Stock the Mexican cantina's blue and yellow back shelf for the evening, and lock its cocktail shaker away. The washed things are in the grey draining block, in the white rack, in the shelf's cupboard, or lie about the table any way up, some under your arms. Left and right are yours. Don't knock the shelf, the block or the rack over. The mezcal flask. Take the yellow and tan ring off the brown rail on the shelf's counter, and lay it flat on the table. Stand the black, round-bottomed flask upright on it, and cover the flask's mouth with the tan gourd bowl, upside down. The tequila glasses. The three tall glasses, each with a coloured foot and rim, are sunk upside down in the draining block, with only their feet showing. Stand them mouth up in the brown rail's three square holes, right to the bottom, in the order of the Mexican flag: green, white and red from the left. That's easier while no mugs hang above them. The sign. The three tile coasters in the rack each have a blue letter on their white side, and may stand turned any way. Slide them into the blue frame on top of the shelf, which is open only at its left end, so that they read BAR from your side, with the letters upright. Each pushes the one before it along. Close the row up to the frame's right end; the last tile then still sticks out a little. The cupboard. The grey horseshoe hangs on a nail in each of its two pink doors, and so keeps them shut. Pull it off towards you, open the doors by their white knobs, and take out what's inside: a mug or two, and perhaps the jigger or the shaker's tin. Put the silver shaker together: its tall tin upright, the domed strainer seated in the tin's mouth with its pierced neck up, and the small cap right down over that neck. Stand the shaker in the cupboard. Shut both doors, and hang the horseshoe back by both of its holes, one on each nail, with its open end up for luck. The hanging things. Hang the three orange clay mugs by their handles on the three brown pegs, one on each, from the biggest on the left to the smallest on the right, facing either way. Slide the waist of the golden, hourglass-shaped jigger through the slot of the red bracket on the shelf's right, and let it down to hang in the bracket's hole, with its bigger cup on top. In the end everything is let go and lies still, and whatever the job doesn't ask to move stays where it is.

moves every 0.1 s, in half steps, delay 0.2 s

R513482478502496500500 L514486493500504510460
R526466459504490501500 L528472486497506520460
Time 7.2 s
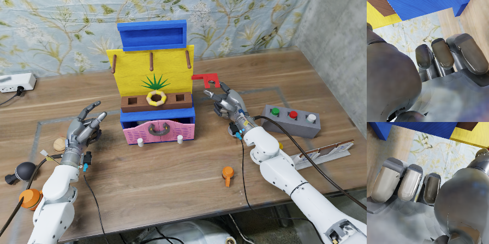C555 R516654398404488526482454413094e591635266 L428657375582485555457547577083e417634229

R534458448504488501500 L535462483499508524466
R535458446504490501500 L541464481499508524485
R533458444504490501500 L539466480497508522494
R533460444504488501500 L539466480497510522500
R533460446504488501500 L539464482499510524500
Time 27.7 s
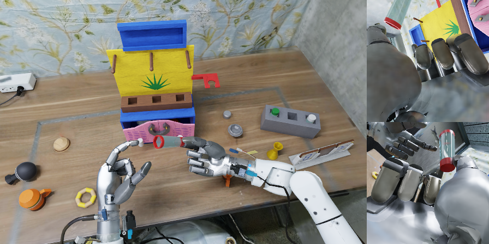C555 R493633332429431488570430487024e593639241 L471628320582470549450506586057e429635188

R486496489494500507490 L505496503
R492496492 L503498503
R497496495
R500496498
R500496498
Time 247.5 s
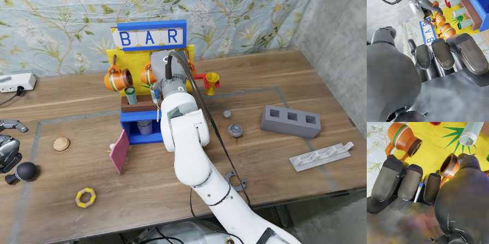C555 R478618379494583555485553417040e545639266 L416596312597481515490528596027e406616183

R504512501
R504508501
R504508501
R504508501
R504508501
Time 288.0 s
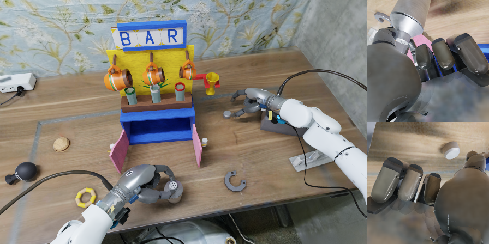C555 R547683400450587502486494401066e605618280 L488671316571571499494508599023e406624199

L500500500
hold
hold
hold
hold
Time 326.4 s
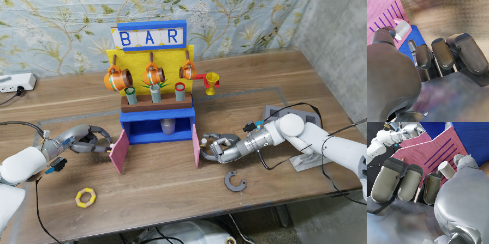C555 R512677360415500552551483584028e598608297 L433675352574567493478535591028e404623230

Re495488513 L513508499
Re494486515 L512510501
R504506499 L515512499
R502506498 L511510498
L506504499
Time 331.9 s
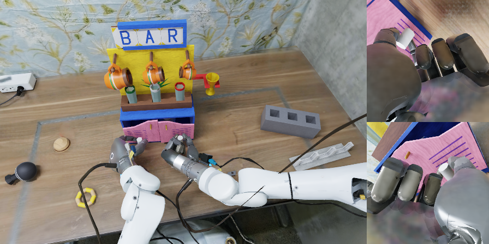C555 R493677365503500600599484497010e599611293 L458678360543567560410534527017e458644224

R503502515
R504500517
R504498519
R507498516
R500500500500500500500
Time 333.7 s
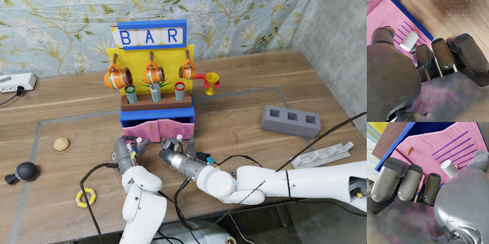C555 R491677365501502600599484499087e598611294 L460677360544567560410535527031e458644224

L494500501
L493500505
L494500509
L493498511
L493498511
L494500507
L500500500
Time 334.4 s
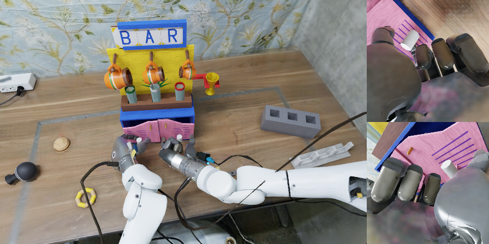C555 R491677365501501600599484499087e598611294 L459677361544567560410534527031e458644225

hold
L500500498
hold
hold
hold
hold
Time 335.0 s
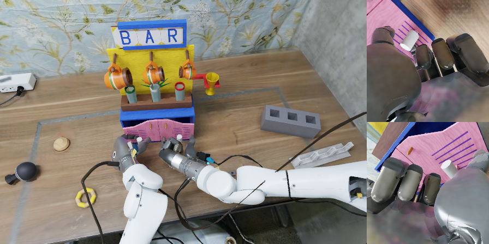C555 R491677365501501600599484499087e599611293 L460677361543567560410534527031e457644224

R501500478 L489486487
R500500455 L479472475
R510504441491504504500 L471456467503504497500
R520508441484508509500 L470448462506508493500
R520504457486508507500 L470456469505506495500
R521500472484508509500 L470456469508508492500e474500453
R527500482479512512500 L473448467513514487500e469498439
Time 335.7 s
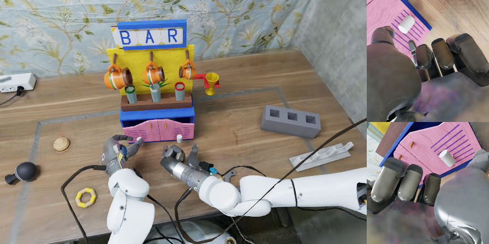C555 R494678355505509599599488496087e602611291 L454668354547564560412536531031e451644218

R527496488481512512500 L462450469513512489500
R528496486483512512500 L460450468513512489500
R530498484481512512500 L462444467513516487500
R528500486481512510500 L461450466513514489500
R532498485478514514500 L456448467513512489500
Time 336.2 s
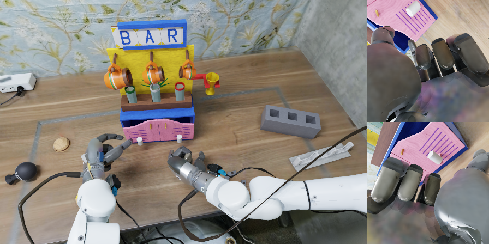C555 R501679350514528595599496486087e608608288 L449655346564550559423542548031e443643205

R537498482474516517500 L459446466513514487500
R527496488483510511500 L464464477510508492500
R525494489483510511500 L462464477510506492500
R533500481474514515500 L470454471511514486500
R527498490484510509500 L468464478508508494500
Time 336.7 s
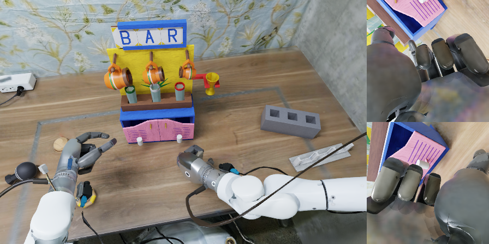C555 R510680346521550584596503474087e614602284 L442642339576534554436545562031e438640194

R525496489485510511500 L464464477508506494500
R531500480476514515500 L472452471511514486500
R527498490484512509500 L468464478510508492500
R527496490484510509500 L462468479510506492500
R533498483476514515500 L470454471511514486500
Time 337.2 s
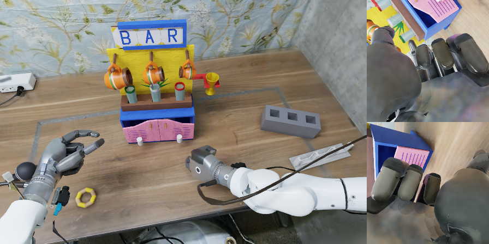C555 R517680343524564573593506464087e619597281 L436632334583525550444544570031e437638190

R528496494485512511500 L468466478508508492500
R526494494485510511500 L465464482508508494500
R533500481476514515500 L471450473513514487500
R530496493484510509500 L469462483510508492500
R527496492484510509500 L466466480508508492500
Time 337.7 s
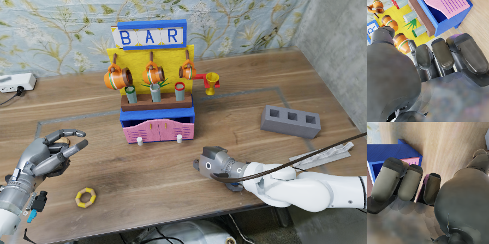C555 R525681338523580555587508451087e624589277 L431621327591510541459542581031e435638190

R530498484476514513500 L471450473513514487500
R528498492486510509500 L471462483510508492500
R526496496484512507500 L469464483510508492500
R517498489488506508500 L483474486506508493500
R528494492487506511500e517514436 L473464482508508492500
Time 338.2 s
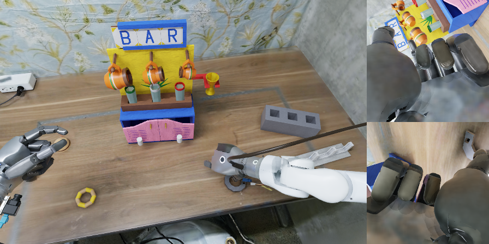C555 R531682335522590538580505441087e628584273 L426613322595499533470538587031e433638192

R529498490489506512500e516510440 L483472486506508493500
R540498485480512514500e517504436 L475466484510508494500
R547498482476516515500e516498438 L476460478510510490500
R547496482474516517500e515494444 L474460480510510490500
R540494489481514512500e511502451 L482478490505504495500
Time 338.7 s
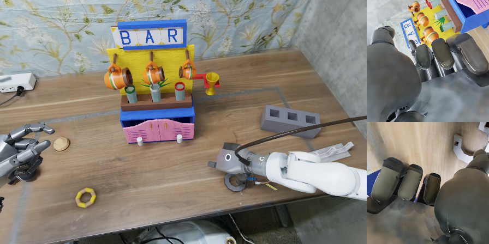C555 R534682333518594530578505437087e629586266 L422605317596490525480534592031e430638195

R536496494486512509500e509508459 L485482493505504497500e485494503
R528498496488508508500 L488478489505506495500e485494503
R518502494490506506500 L488480491505506495500
R515500497493506503500e501534469 L489484493503504495500
R512502494493504503500e500548465 L489486493503504497500
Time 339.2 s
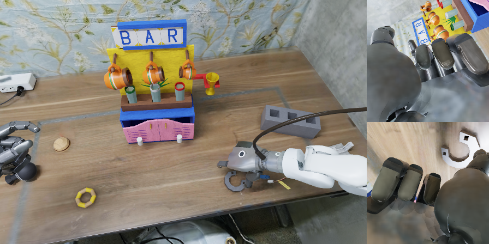C555 R541682331512598516572502430087e631588258 L419599314597484519486530594031e427637197

R509500498495504505500 L492486492503504497500
R510496502495504505500 L491486494505502497500
R511500498493504503500e495536476 L491486494505502497500
R509502498e492546472 L493488494
L497492497
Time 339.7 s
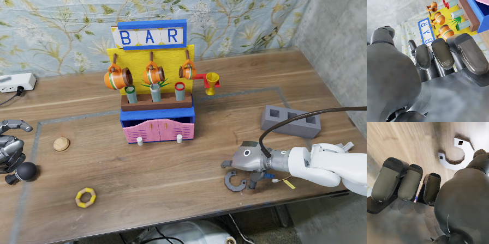C555 R544682329510599509569499428087e631594253 L417596313597481516490528596031e426637199

R499494506 L498496500
hold
hold
hold
hold
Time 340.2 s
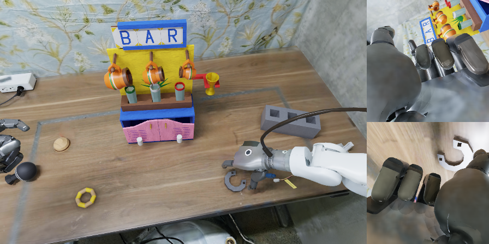C555 R543682330510599509569500428087e630599250 L417595313597481516490527596031e426637199

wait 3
R502518502
R503532505
R503534503e489530493
R502528502500500502500e488534491
R500524502
R502520502
R500518500
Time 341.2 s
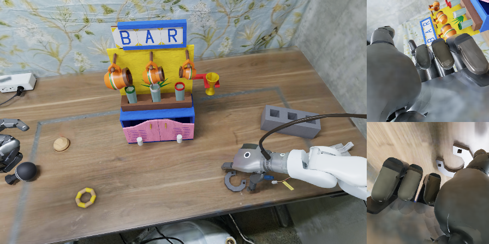C555 R544689331509599510569501428087e628603250 L417595313597481516490527596031e425637199

R500514500
R500514500
R502516500
R502516500
R500512498
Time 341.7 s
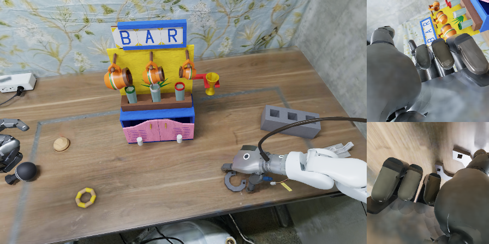C555 R544692332509599510569501428087e628605250 L417595313597481516490527596031e425637199

R500506498
R500504498
hold
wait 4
R500504498500500500460
R500502498500500500460
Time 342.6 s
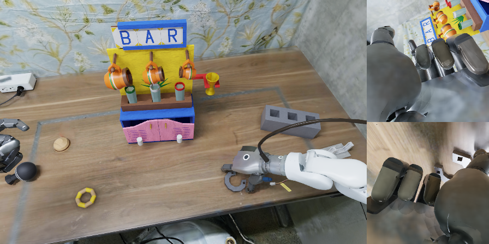C555 R544692332509599510569501428087e627605250 L417595313597481516490527596031e425637199

R503500497500500500460
R502500498500500500460
R502500498500500500460
hold
hold
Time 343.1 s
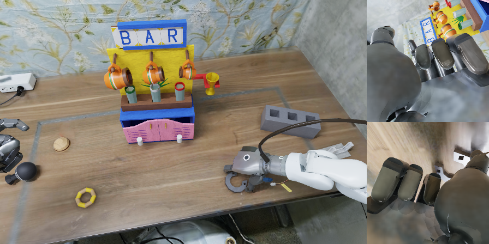C555 R544692331509599510569501428076e628605250 L417595313597481515490527596031e425637199

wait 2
R500482498 L483524504500498510540
R500462500 L465548508499494522540
R497454503 L458556511497492524540
R490454508507496497490 L460554511499494524522
R480456508513494495490 L458558511498492526511
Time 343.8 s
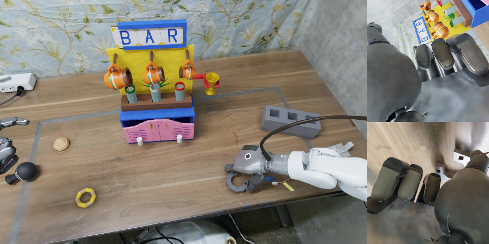C555 R545687331509599509569501428076e628603250 L411603314598492519484527595080e423636200

R473458508515494495490e498510491 L460554511499492522500
R468470507518492494490e493518494 L460556511499494522500
R460480511522488495490 L460558513499494524500e473484500
R455484510520488494490 L460554511499492524500e474484496
R455486506520490494490 L461560509496492526500
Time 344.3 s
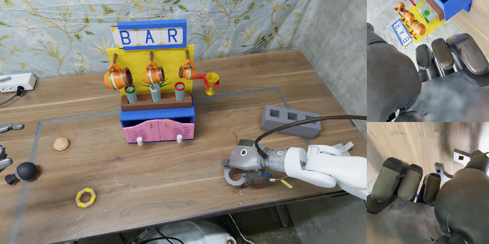C555 R540680334514596524574506433076e628604249 L401616317596514525473522594090e419634202

R453486508522488495490 L461564509497492524500
R456488504520488494490 L462556512499492522500
R449486509524488493490 L467548511499494520500
R442482511529486490490 L467546509499494520500
R435482508528484492490 L467546511499494520500
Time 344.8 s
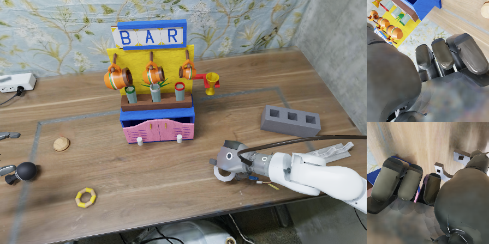C555 R530677338519586547582513444076e625609252 L391631319588536531461516591090e414632203

R434482510528482492490 L469546509499494520500
R436484510531484491490 L469544509499494520500
R436484510531484491490 L467546509499494520500
R433486505529482490490 L467546509499494520500
R435484508529482490490 L469546509498494518500
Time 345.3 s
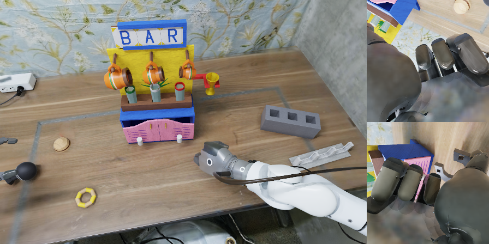C555 R518673342520569570589517458076e620616255 L383641321579550535455510589090e412631206

R435484508529482490490 L469544509498494518500
R437486508529484490490 L469544509499494520500
R440490511529484490490 L469544509499496520500
R439490508527482490490 L471546510499496520500
R440490511527484488490 L469546511499494520500
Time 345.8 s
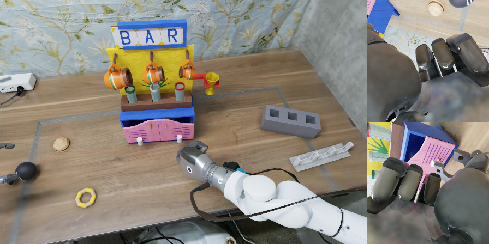C555 R504669346514544589596516476076e612623258 L375653323567564538449502586090e410630209

R440488513529484488490 L471546510500494518500
R440490511529482488490 L471544510500494518500e486490507
R442492511529482488490 L472544508500494518500e486488507
R442488513531484489490 L472548506497496520500
R442488513531484491490 L473552508497496520500
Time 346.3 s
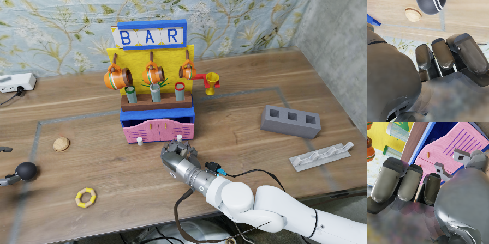C555 R491666350504517599599508494076e605628263 L366663326552575542445492583090e408628212

R444490510527484490490 L473540510498496518500
R455494510523488491490 L478534507499496514500
R463492510518490494490 L482528506499496512500
R476496505509494496490e492488535 L493516503501498506500
R485496511504496499490e495484538 L495512503501500504500
